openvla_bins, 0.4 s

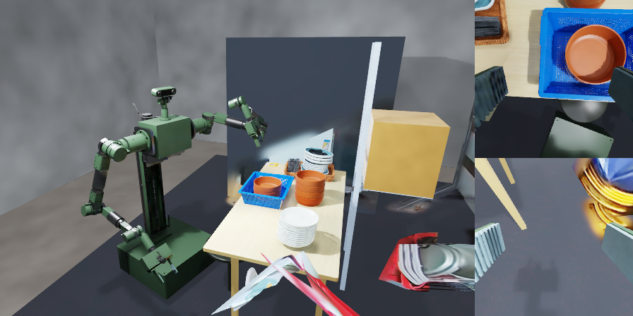R -356 609 1607, 59 79 -17, -62 30 -73, 86. L 140 -98 1948, 40 90 20, -29 33 -90, 86. Base. Head 0 10. Camera 888, 0 -94 -34

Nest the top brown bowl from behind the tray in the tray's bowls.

128 128 128 128 128 128 255 128 128 128 128 128 128 255 144 128 121 128 128
